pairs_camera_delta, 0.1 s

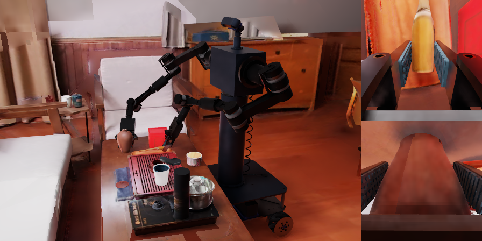R -348 166 2129, -2 85 -53, 100 1 -2, 76. L -99 167 2080, -44 79 42, -15 -53 84, 26. Camera 919, 0 -94 -34

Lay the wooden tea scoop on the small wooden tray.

R: position x=+1 y=+3 z=+4 rotation rx=+0.3 ry=+0.1 rz=-0.1 grip=-20 | L: position x=+1 y=+15 z=+7 rotation rx=+0.2 ry=+0.1 rz=+0.1 grip=-5
